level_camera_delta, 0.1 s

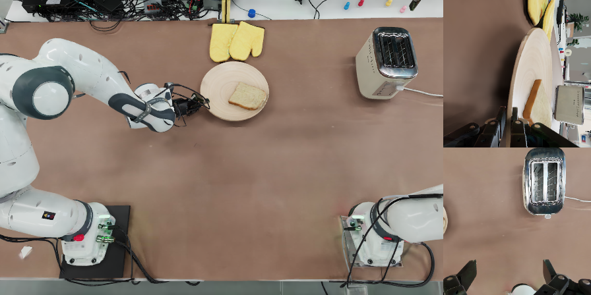R 548 540 589, 2 100 -8, 100 -2 -7, 85. L -84 997 579, 78 45 44, 39 -89 22, 9. Camera 1041, -2 94 35, 100 2 0

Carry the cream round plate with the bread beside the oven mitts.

R491510497501501504500 L497505499499499501522
